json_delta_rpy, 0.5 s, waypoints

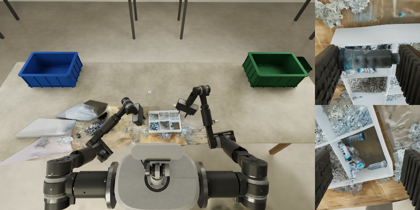R 554 -195 143, 0 19 -98, -34 -92 -18, 50. L 517 95 110, 3 -35 -94, 100 -1 3, 39. Camera -146 1 1275, 57 -1 -82, 0 -100 1

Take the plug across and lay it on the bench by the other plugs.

{"right": {"position": {"x": 9.4, "y": -141.0, "z": -19.2}, "rotation": {"roll": -11.2, "pitch": 0.4, "yaw": -27.1}}, "left": {"position": {"x": -20.0, "y": 69.1, "z": -52.8}, "rotation": {"roll": 19.4, "pitch": 1.4, "yaw": -8.2}, "grip": 0.35}}
